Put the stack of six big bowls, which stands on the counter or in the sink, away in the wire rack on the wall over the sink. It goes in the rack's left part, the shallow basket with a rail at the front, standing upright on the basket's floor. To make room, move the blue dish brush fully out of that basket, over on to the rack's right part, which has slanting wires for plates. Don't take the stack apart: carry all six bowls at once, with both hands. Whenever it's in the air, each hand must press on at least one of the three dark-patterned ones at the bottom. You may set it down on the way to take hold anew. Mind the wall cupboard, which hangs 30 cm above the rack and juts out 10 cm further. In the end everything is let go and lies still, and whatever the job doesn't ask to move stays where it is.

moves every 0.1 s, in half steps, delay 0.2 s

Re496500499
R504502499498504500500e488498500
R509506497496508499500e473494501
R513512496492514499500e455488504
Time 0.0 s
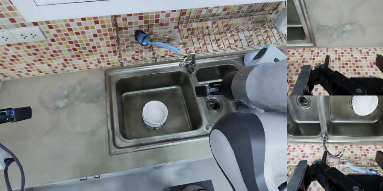C565 R559619313494588547401502484088e571577164 L410618291493587548401500484087e449576145

R518518493490522498500e433484509
R521524494486528500500e414478517
R523532494482532499500e398472527
R527540495480538500500e387468539
R529546497477542502500e381464552
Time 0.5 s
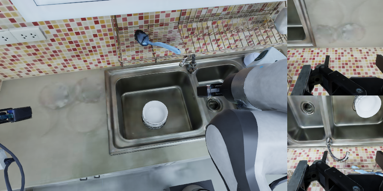C565 R562621312499590544400502493088e562576164 L410618291493587548401500484087e449576145

R529552497475544504500e377462565
R529560497470548507500e376460582
R529566497470550509500e379460598
R527572499467552512500e384460614
R522578500467554516500e394462629
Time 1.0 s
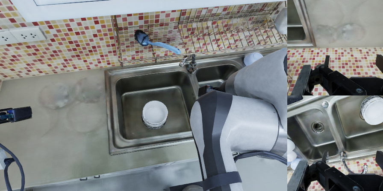C565 R567630309507594532401502515088e543573170 L410618291493587548401500484087e449576145

R518584499466556520500e405462644
R514590499465558524500e420464654
R510596500465558528500e438466664
R502600500466560533500e456468669
R496602501467560537500e478470671
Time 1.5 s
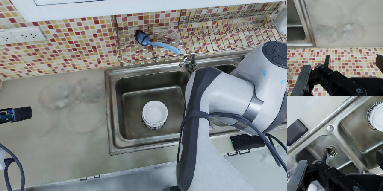C565 R572647306506599510412501547088e521568190 L410618291493587548401500484087e449576145

R487600504468562541500e498472670
R478596508472562546500e517474666
R471588513475560550500e535476659
R464578520478560553500e553478650
R458568529482560554500e567478636
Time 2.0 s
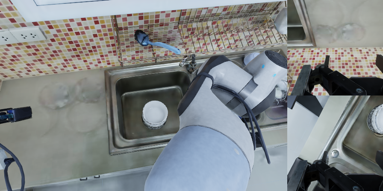C565 R573671303482598489440498580088e513565223 L410618291493587548401500484087e449576145

R453554538484558556500e580480622
R449542548488556557500e591480607
R449526558492554557500e597480592
R452512567496554556500e602480577
R455496571500552555500e603480561
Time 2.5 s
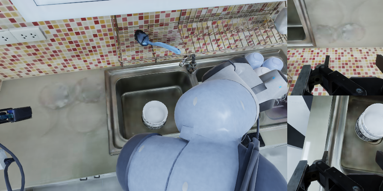C565 R566685306449586491474495596088e521564248 L410618291493587548401500484087e449576145

R460482576505548554500e603480547
R466472579507546552500e602480534
R474462581507542550500e597482525
R482454580508538546500e593482516
R488448577509534542500e584484509
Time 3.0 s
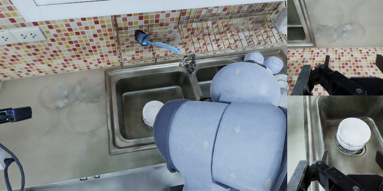C565 R560688316426566510506492599088e536563260 L410618291493587548401500484087e449576145

R493446572509530538500e575484501
R495448564511526532500e564484495
R496452554509522528500e552486491
R498456544506518521500e541488489
R498464532505514517500e530490489
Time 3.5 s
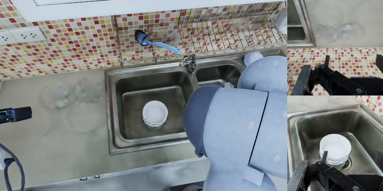C565 R559682327417548528526490596088e548561264 L410618291493587548401500484087e449576145

R498470524504510513500e522492490
R495476517503506509500
R495480515501504508500
R495482515501504506500
R496482513501504506500
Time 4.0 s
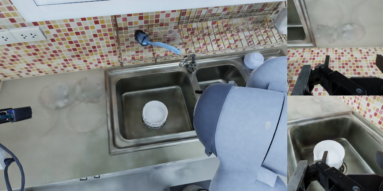C565 R559680330416543533532490594088e551561263 L410618291493587548401500484087e449576145

R498484512501504506500
R499488508
R499492504
hold
hold
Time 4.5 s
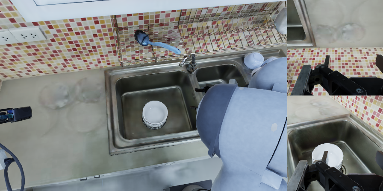C565 R559677332415540535534491594088e552560263 L410618291493587548401500484087e449576145

hold
R498504498
R498504498
R500504498
R500504498
R500504498
R500504498
R500504498
R496502497e498500500
R486492498498494500500e504494489
R472480495493488503500e513486474
R454462494489482504500e526476454
R441442490487474504500e544466433
R435422490485468503500e565458410
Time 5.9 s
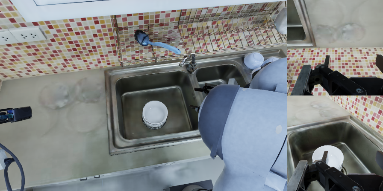C565 R557676332414539533533493594088e553559261 L410618291493587548401500484087e449576145

R435408488484466501500e588458394
R439398487486464500500e610462383
R446394486489466496500e631472379
R455392490491466492500e652486379
R466390496494470489500e669506382
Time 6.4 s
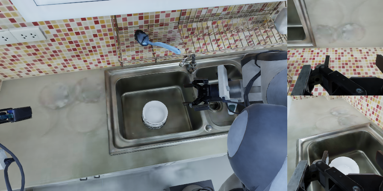C565 R544665330409541510513506599088e562554249 L410618291493587548401500484087e449576145

R472392507498474487500e687528397
R482398519502482488500e696552413
R492404533506488491500e701576434
R498408548509496494500e701598454
R501416563511504498500e695620478
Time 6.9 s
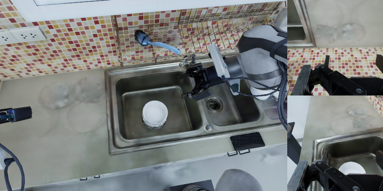C565 R538647330414551491496512599088e588556233 L410618291493587548401500484087e449576145

R501422575512510502500e685640498
R499428585513514508500e671656518
R498434591512518514500e652666535
R495442597509520520500e631674550
R493450596506522523500e610674558
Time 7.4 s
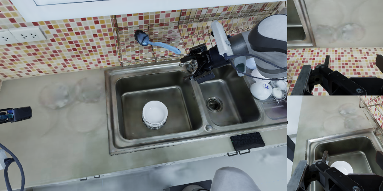C565 R538635342417556497501507600088e617573229 L410618291493587548401500484087e449576145

R491458594504522525500e586670564
R489466587502522525500e566660563
R488472577500520524500e548644559
R488478567500516522500e533624553
R490482555501512518500e521600542
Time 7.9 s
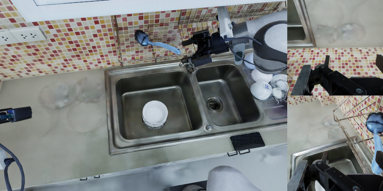C565 R538628358413548510515507599088e634599238 L410618291493587548401500484087e449576145

R495486540502510513500e513572531
R497490528503506507500e507546519
R499492518
R500494514
R498496512
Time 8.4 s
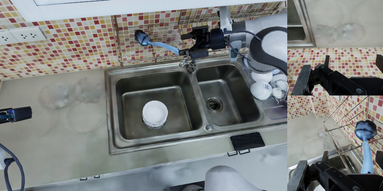C565 R537626365409539515521511597088e637613243 L410618291493587548401500484087e449576145

R498496512505502497500
R496494509
R497492506
R497494504
R500496500
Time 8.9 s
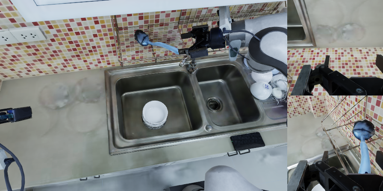C565 R537627366410540516522510597088e637614244 L410618291493587548401500484087e449576145

hold
hold
hold
hold
hold
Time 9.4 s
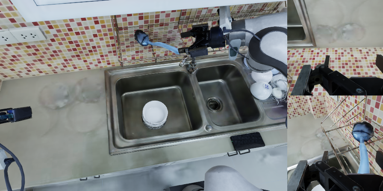C565 R536626367409539517522509597088e637615245 L410618291493587548401500484087e449576145

hold
R498502500498500498468
R493504503498500498468
R475514516494504491469
R458522529490506486485
R437538548487508481500
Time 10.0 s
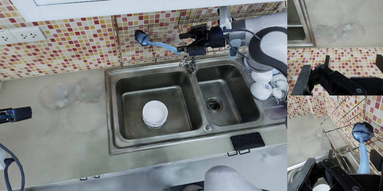C565 R536626367409539517522510597064e637615246 L410618291493587548401500484087e449576145

R426554562486510475500
R433568569488510476500
R443574571492508476500
R464572563496506479500
R482568554499506484500
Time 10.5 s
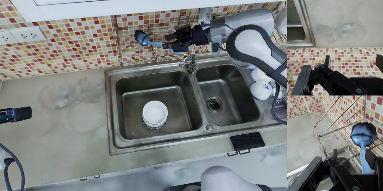C565 R523631373412544516525516595056e633613256 L410618291493587548401500484087e449576145

R499556538500506486500
R510544526500504488500
R515532517502504488500
R516522513502502488500
R516516511502502488500
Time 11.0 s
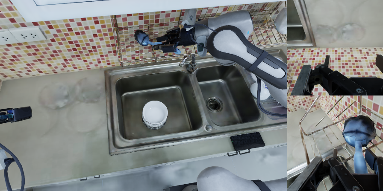C565 R516641380413547516527517595056e628611264 L410618291493587548401500484087e449576145

R514514511502502488500
R515514509502502488500
R513514508502502488500
R513514508502502490500
R513512508504502491500
R509508508504500491500
R506504503503500494500
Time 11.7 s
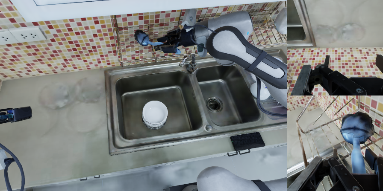C565 R517643381414549517528517594056e628610264 L410618291493587548401500484087e449576145

hold
hold
hold
R496498497
R496496497
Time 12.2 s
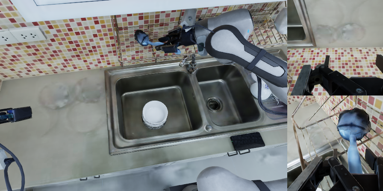C565 R519644382417553518530514594056e627607264 L410618291493587548401500484087e449576145

R496496497
R496496497
R496496497
R496496497
R496496499
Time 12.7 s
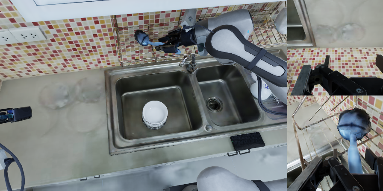C565 R519644382417552518529515594056e627607264 L410618291493587548401500484087e449576145

R498496500500500502460
R498498498500500502460
R498498498500500502460
R498498498500500502460
R498498498500500502476
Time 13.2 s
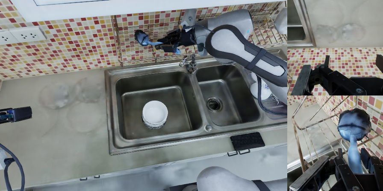C565 R519644382416552518529515594039e627607264 L410618291493587548401500484087e449576145

R498500498500498500477
R498500498500498500477
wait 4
R500496498
R502492500
R504474501
R506456501
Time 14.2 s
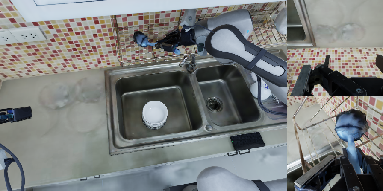C565 R518644382416552518529515594023e627607264 L410618291493587548401500484087e449576145

R522436504
R537424507
R569426514498504502490
R592434518495506503490
R619456525497506506490
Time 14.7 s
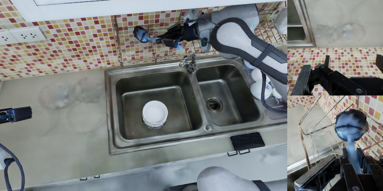C565 R520635382415551517527513595023e627606263 L410618291493587548401500484087e449576145

R637472530499506508490
R646484534500504510490
R650488535502502513490
R650490537501502514490
R649490541501502514490
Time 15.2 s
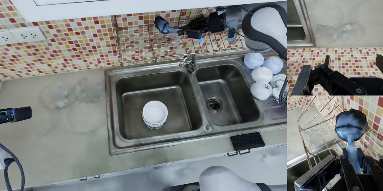C565 R544628386415549520530515594023e630607258 L410618291493587548401500484087e449576145

R645492542502504513490
R643490542502504511490
R631494540501502506490
R619498539498502500490
R595506537497502493490
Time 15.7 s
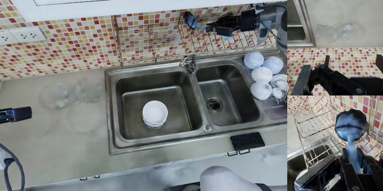C565 R573628391412542522531515594023e633614258 L410618291493587548401500484087e449576145

R577510536496502487490
R554514530495500483490
R542516524496500479490
R531516518496502479490
R524512512498502479490
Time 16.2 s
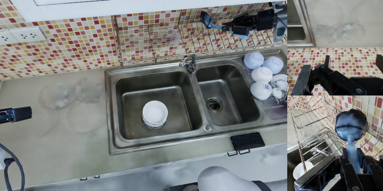C565 R590632395412543522531517594023e630616263 L410618291493587548401500484087e449576145

R521508508497502481490
R519508505497502481490
R517506505499502482490
R517506505499502482490
R515506505499502482490
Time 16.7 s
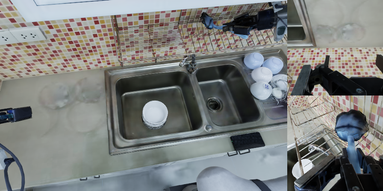C565 R591633397413545521531517593023e629616265 L410618291493587548401500484087e449576145

R515506505497502483490
R514504502499502486490
R510498502498502489490
R504496501499502494490
hold
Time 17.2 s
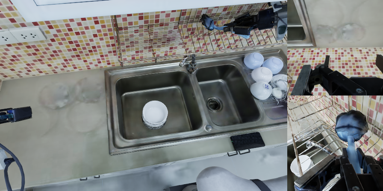C565 R593634397416550521533515593023e628614266 L410618291493587548401500484087e449576145

hold
hold
hold
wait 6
R496492499501500506540 L504504503498498500476
R498484500503500509540 L509508506496496499476
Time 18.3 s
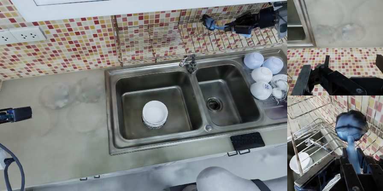C565 R594634397418553522534514593023e628612266 L410618291493587548401500484087e449576145

R496470497507502516540 L522520514490490500477
R497456495514506523531 L535532522486484500494
R496442489525510533519 L553548534478476498500
R491436480533514540506 L566560542472470497500
R483440458542514540500 L576570550469466492500
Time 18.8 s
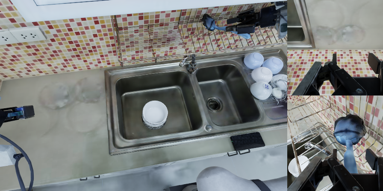C565 R594631398416548525535513593060e629614264 L413621292490589545402499480063e450574148

R476446441546514537500 L584576555468462488500
R463454410542512524500e555534351 L586584554468458486500
R453460388538508513500e544510341 L589588550472458485500
R445474354523502494500 L590592544476456484500
R440486333509498481500 L591594538481454482500
